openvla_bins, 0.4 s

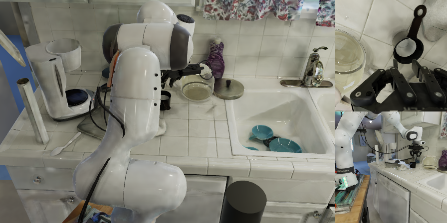R -3 -116 1434, -19 64 74, -91 17 -38, 36. Camera 1095, 0 -78 -62

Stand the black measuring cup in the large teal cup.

131 128 130 104 143 125 92
